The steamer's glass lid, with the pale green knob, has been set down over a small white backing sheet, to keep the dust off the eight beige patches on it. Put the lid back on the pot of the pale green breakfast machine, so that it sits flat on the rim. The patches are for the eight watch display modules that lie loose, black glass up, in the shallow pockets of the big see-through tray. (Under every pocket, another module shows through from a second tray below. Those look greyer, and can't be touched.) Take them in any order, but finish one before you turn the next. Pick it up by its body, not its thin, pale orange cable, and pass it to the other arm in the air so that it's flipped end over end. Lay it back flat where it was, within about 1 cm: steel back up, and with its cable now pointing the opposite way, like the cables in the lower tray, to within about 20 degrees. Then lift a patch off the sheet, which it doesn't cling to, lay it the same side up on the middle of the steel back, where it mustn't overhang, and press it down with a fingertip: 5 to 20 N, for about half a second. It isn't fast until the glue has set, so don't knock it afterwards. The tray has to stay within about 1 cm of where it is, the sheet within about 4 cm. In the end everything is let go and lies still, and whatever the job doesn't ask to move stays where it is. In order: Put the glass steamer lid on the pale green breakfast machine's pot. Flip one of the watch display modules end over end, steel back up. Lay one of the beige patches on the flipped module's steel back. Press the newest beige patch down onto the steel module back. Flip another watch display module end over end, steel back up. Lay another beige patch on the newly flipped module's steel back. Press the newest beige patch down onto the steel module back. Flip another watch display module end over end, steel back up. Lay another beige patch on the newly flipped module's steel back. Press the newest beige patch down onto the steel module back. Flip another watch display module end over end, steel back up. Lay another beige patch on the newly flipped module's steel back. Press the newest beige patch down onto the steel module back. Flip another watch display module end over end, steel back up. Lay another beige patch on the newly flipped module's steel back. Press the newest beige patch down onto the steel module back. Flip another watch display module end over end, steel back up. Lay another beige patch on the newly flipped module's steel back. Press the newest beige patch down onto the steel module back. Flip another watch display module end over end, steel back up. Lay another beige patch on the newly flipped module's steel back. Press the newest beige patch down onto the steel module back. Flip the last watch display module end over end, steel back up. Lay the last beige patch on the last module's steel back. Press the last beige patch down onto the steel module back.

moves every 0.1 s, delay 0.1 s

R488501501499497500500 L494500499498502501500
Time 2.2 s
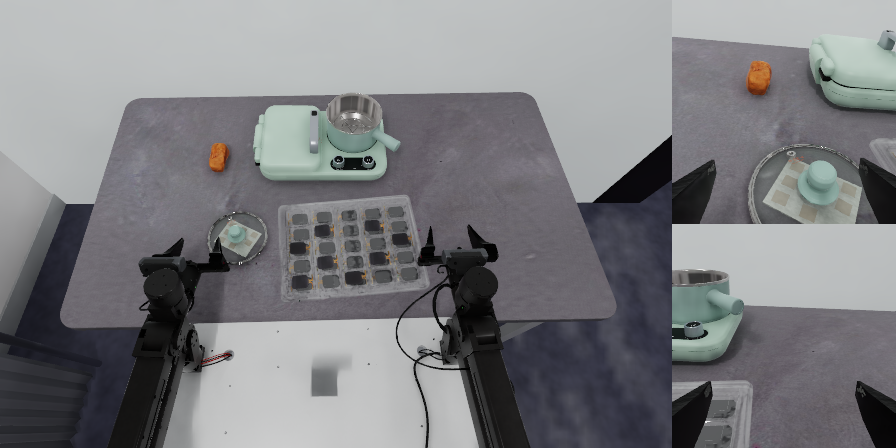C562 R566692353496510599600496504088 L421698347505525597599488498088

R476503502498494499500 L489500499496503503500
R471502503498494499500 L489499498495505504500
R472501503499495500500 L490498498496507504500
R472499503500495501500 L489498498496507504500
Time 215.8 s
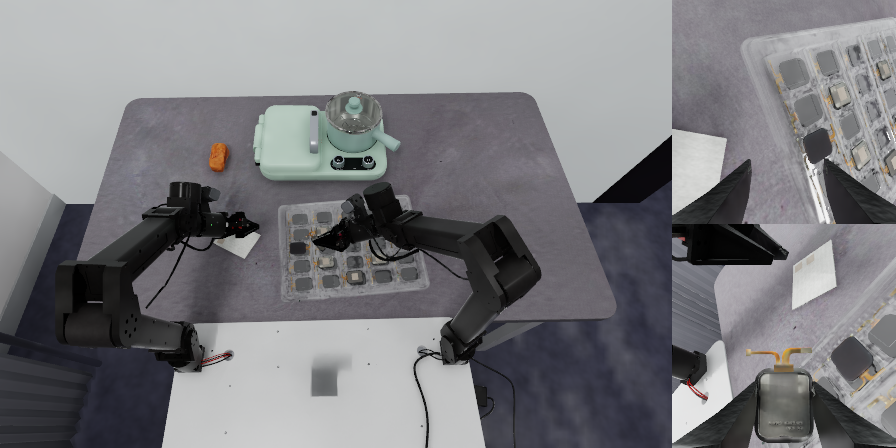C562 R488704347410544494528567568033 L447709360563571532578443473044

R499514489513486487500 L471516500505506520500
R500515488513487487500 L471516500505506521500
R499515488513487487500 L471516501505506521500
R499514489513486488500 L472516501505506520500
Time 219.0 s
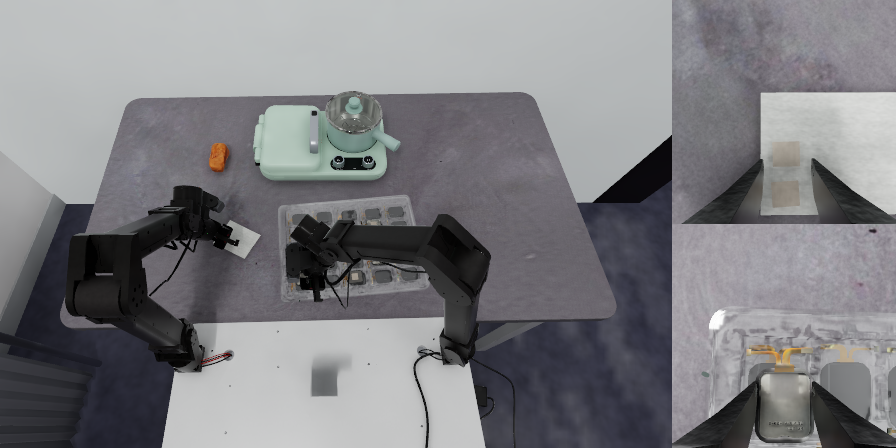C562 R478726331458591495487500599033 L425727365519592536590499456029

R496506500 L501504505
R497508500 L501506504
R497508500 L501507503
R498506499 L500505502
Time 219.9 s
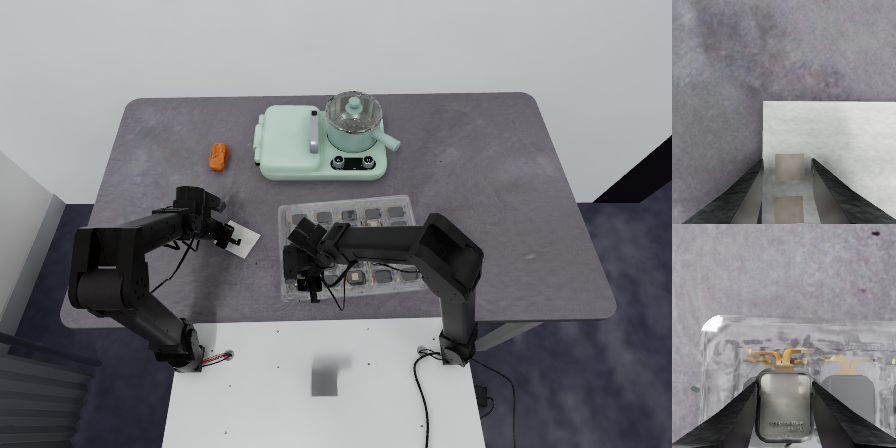C562 R477728331458591495487499599033 L425729366519591537590500456029

hold
hold
hold
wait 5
R501501499500500499514 L500500500500500501480
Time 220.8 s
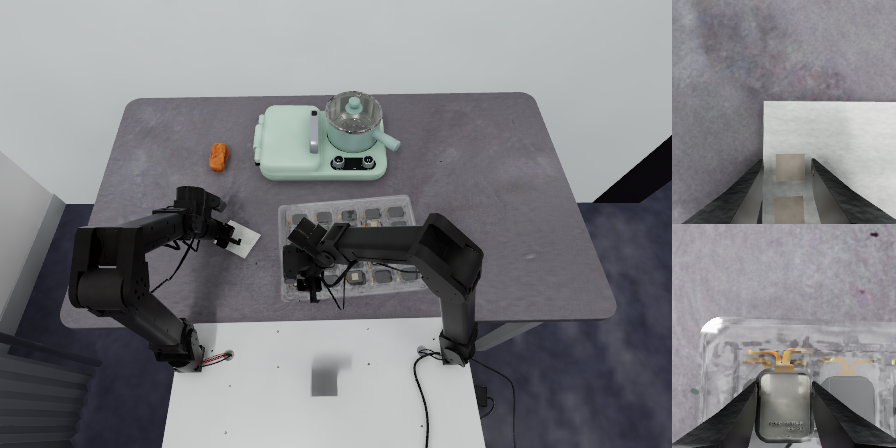C562 R476728332457590496488499599033 L425729366518591537590500456029

R501501499500500499507 L500500500500500500480
R502501499 L500501498500501500488
R502501499 L500501498499500500494
R502501499 L500500499499500500494
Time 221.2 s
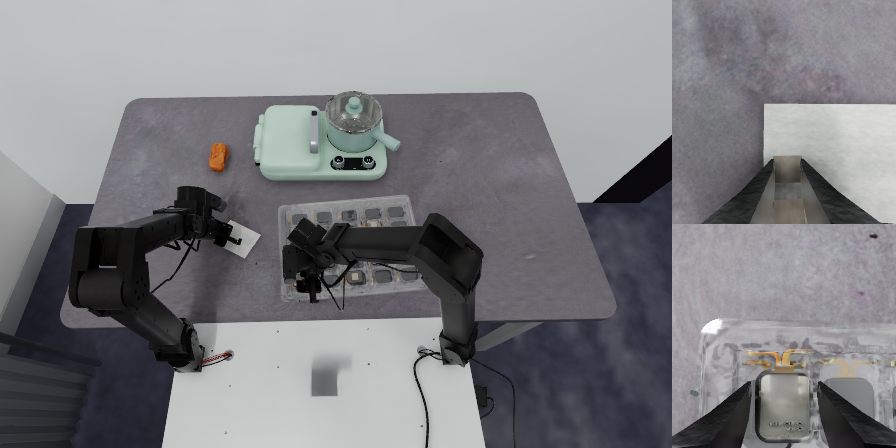C562 R476728332457590496488499599040 L425729367518591538590501456016

L499500499499500500494
L499500498499500500504
R501497500 L500497499
R500494501 L500493500
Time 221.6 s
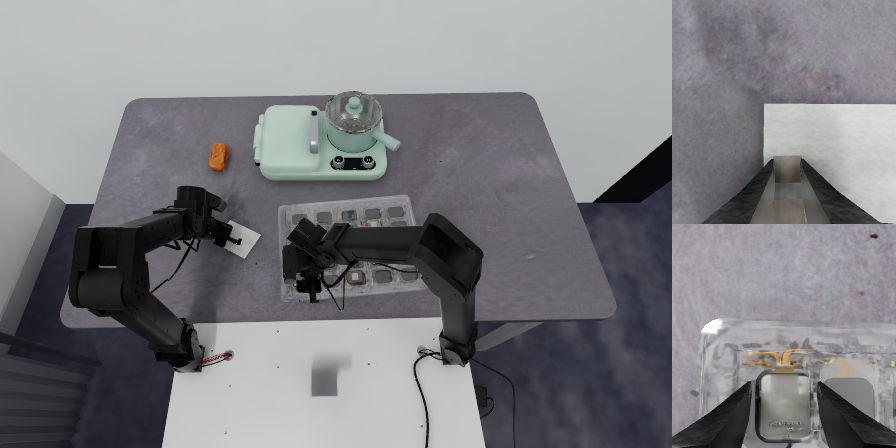C562 R476728331458591496488499599040 L425729367518591537590500456016

R504481504500506503500 L503481499501506500500
R506469508501512507500 L506469499502513500500
R511468514502513509500 L515474495503516499500
R515476518502510508500 L522486488502516499500
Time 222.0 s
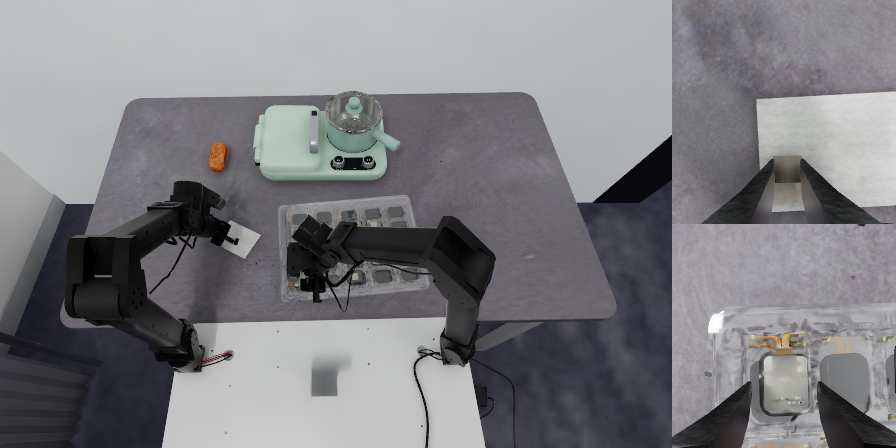C562 R481722332456590499498500600040 L427722364521592534584501446016

R518482520501508506500 L526494483501516499500
R516481519502507507500 L526495484502515498500
R516480517502506508500 L527495485502514498500
R517480517502506508500 L527495485502514498500
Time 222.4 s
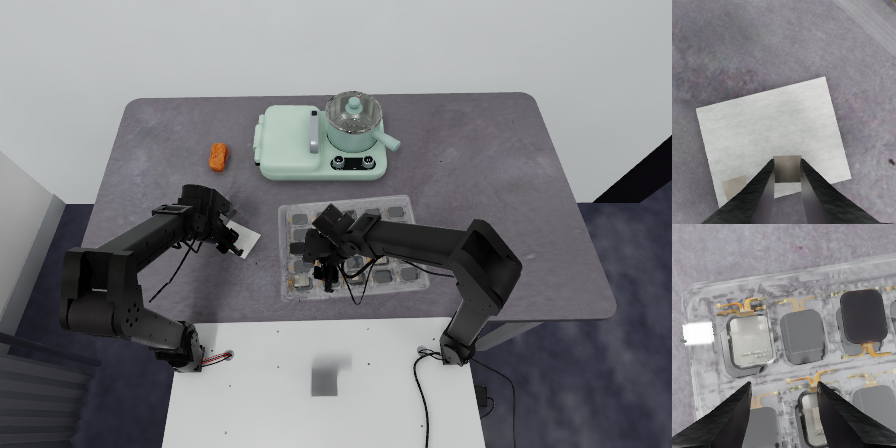C562 R489719338454589504508499600040 L435722358526592529575500433016

R517480518502506508500 L527495485502514498500
R517480517502505507500 L527495485502514498500
R517480517502505507500 L527495485502515498500
R518480517503505507500 L527495485502515498500
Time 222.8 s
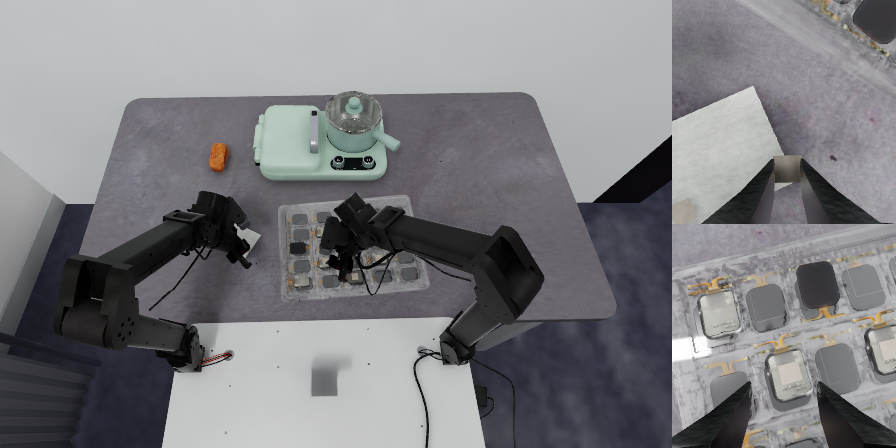C562 R498714344450586509518500598040 L445721350531592523560500420016

R518481517503505507500 L527495484502514498500
R518481517503505507500 L527494484502514498500
R518480517503505507500 L527494484502514497500
R519480517503506506500 L527495484502514497500
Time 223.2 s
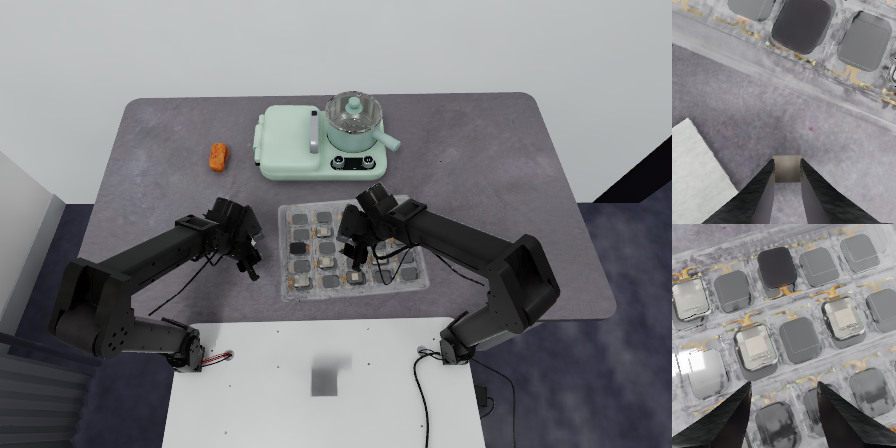C562 R507710350448584514526500597040 L454721343535592517545500411016

R519480517503505506500 L527495483502514497500
R519480517503505506500 L527495483501514498500
R510484512503503506500 L518495491501509498500
R507483512504502506500 L517495493501507497500
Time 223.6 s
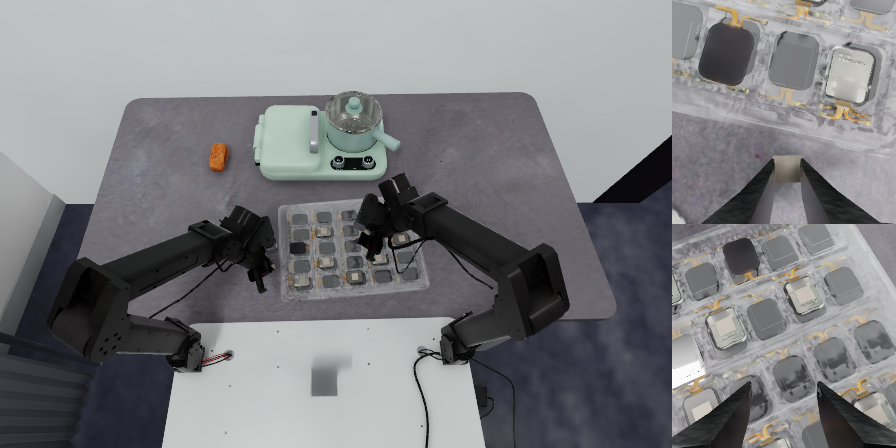C562 R515707355447583518534501594040 L461721337537592511530499405016

R508482512504502506500 L519494493502508497500
R510482513504503505500 L520494492502509497500
R504484510504501505500 L514494497502505497500
R499487507504500504500 L512494498502504497500
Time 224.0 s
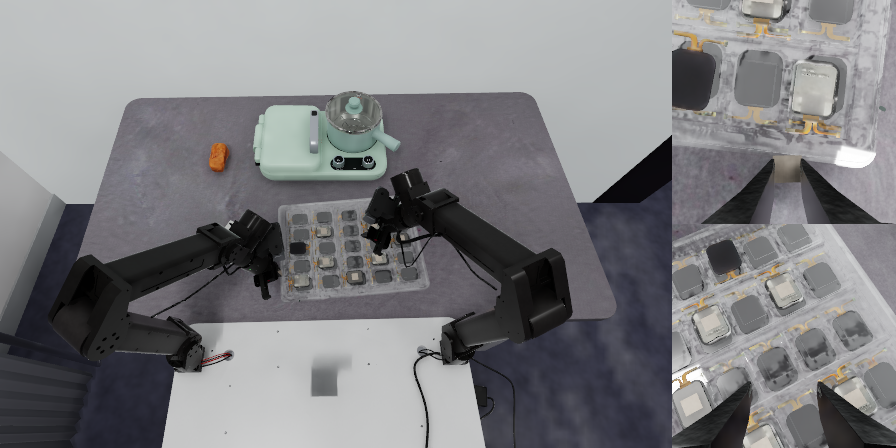C562 R519705357446582520538502593040 L466721333538592508522499403016

R497488505504499504500 L513494498502505497500
R496488506504499503500 L514494498502505497500
R496489505504499503500 L513494498502505497500
R496489506504500503500 L512494498502504497500
